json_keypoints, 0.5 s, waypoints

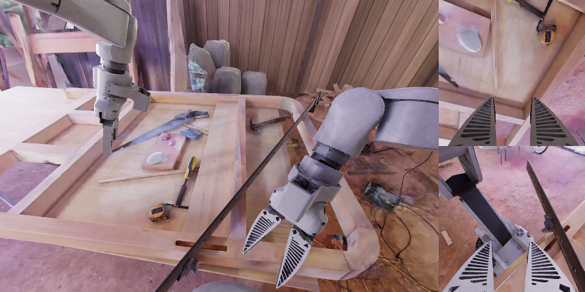R 191 -66 182, -39 42 -82, 72 69 0, 72. L 509 378 253, -9 36 -93, -97 -23 0, 73. Base. Camera 54 25 602, 78 0 -62, 0 -100 0
{"right": {"points": [238.0, -115.8, 280.0, 157.3, -97.6, 181.6, 224.0, -33.9, 181.9]}, "left": {"points": [519.1, 334.1, 363.9, 463.5, 367.2, 252.6, 554.1, 388.6, 252.7]}, "base": [0.0, 0.0, 0.000]}

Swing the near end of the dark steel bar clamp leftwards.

{"right": {"points": [238.2, -115.8, 279.9, 157.5, -97.4, 181.6, 223.9, -34.0, 181.8]}, "left": {"points": [519.3, 334.1, 364.0, 463.9, 367.1, 252.7, 553.9, 388.6, 252.7]}, "base": [22.9, 6.7, 0.026]}
